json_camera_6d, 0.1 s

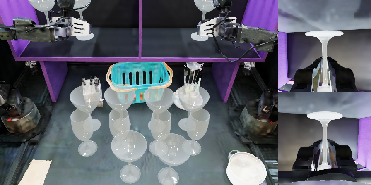R 249 -274 935, -34 -41 84, -94 23 -27, 8. L -222 -274 938, 27 -42 86, -96 -19 21, 4. Camera 745, 1 -75 -66
{"right": {"position": [0.249, -0.274, 0.935], "rotation": [0.087, 0.880, 0.467, -0.936, 0.233, -0.265], "gripper": 0.008}, "left": {"position": [-0.222, -0.274, 0.938], "rotation": [-0.078, 0.885, 0.459, -0.960, -0.191, 0.205], "gripper": 0.004}}

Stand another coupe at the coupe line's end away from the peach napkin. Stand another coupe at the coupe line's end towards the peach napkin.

{"right": {"position": [0.244, -0.239, 0.904], "rotation": [0.104, 0.882, 0.459, -0.933, 0.247, -0.262], "gripper": 0.000}, "left": {"position": [-0.214, -0.241, 0.906], "rotation": [-0.099, 0.886, 0.452, -0.955, -0.212, 0.207], "gripper": 0.000}}
